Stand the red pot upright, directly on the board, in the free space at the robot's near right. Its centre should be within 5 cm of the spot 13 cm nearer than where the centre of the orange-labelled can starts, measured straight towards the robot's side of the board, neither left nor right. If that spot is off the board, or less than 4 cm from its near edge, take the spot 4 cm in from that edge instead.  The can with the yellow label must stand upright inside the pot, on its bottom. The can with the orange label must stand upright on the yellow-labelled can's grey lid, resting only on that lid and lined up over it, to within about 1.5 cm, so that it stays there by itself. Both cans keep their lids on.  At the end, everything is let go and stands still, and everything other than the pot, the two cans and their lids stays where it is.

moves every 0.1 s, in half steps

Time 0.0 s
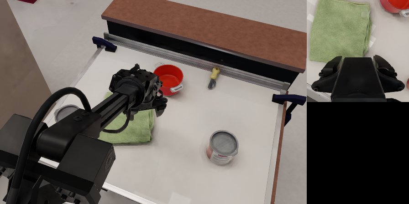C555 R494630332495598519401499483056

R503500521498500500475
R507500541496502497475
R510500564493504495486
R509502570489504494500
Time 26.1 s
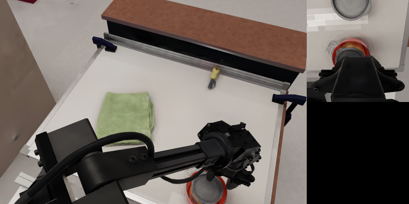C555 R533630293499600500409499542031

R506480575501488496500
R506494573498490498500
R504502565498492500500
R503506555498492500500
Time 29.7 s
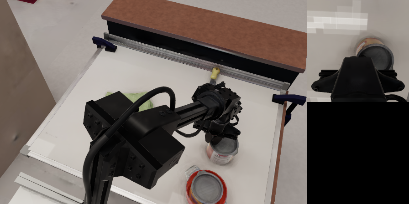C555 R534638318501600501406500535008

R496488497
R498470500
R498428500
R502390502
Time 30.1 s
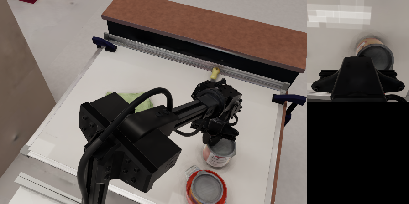C555 R532633316496600497406497535008

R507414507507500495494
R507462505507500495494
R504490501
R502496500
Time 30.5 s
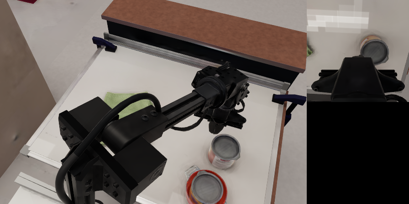C555 R533624318499600500406499534000

R502494500
R500500500
R500500500
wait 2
R505512493500504500531
R510522485500506500531
R510518485500506498522
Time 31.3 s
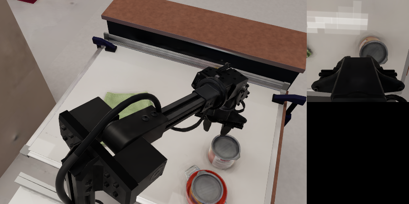C555 R533625317500600502406500535029

R506522487
R503522492
R503522494
R503520494
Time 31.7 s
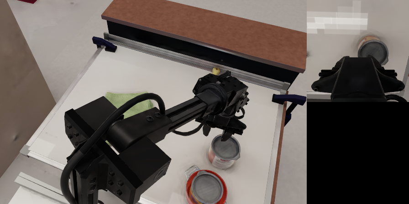C555 R534629317501600501407500536031

R503520494
R503520494
R503518494
R501510494
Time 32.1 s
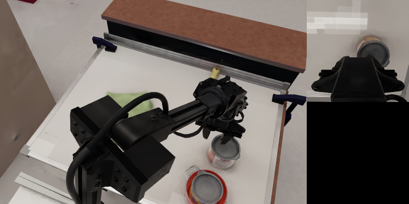C555 R534631316501600501407500537031

R501506496
R501504496
R502504498
R502504498
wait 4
R500512502500502500500
R500520502
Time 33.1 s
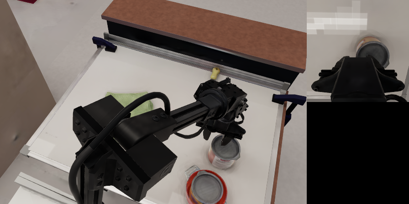C555 R535633316501600501407500537031

R496522499
R496514499
R496512501
R498512502
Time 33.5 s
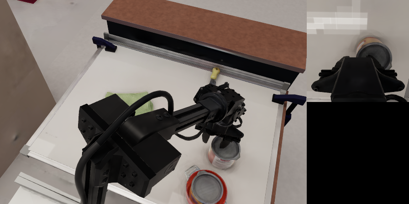C555 R535636316501600501407500537031

R498516502
R498512502
R496510501
R498508502
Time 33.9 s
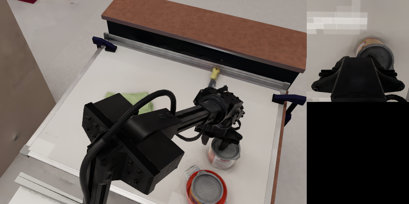C555 R535638316501600501407500537031

R498506502500500502470
R497502504500500500470
R497502504500500500483
R496502501500500502494
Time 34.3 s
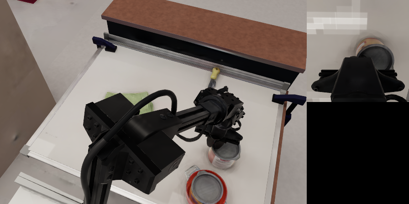C555 R535638316501600501407500538008

R498502502500502500494
R498502500500502502494
hold
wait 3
R500486500
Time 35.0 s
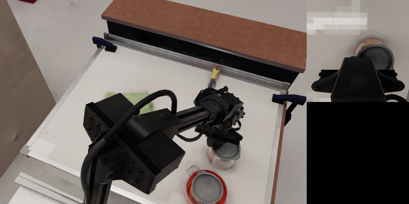C555 R535638316501600501407500538008

R500470500
R500426500
R500388502
R509410509507500493494
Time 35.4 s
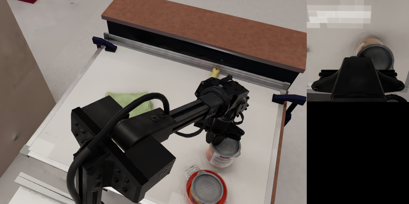C555 R533628314496600498407497538008

R509456509507500491494
R504486503
R504490501
R504490503
R502490502
R502492500
R504496501
R502496500
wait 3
R492482487
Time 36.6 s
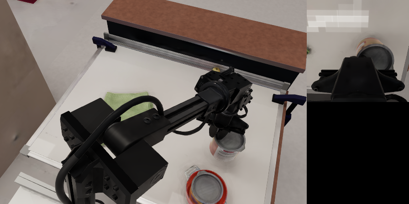C555 R534625315499600500407499538008

R483464474
R473460456
R467470441
R466478439
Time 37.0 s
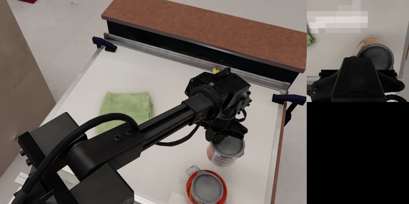C555 R529617308500600501408500539008

R469490443
R470502450
R473508456498498500494
R480506465
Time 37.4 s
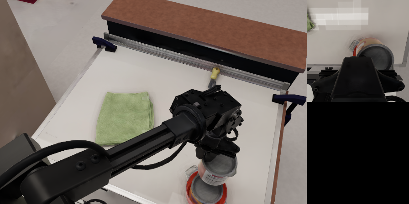C555 R523616298500600500408500539008

R487504474
R489508478
R492512483
R494512485
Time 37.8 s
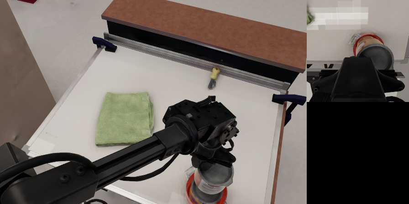C555 R521618295500600500408500539008

R494512487
R492510487
R494512487
R495510489
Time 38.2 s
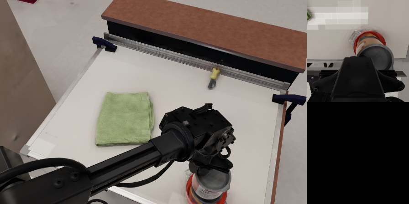C555 R520619293500600500408500539008

R497506494
R499504496
R501502496
hold
hold
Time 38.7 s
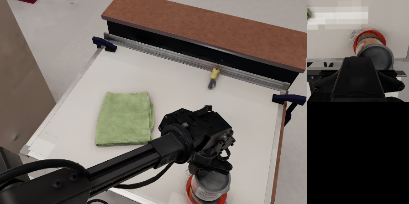C555 R520619292500600500408500539008

R498504498
hold
hold
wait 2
R502506500
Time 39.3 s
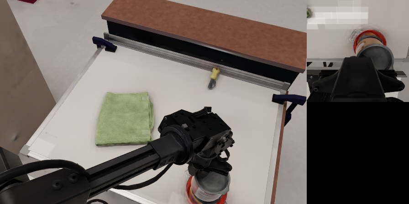C555 R520620292500600500408500539007

R502512500
R500516500
R500518498
R500512500
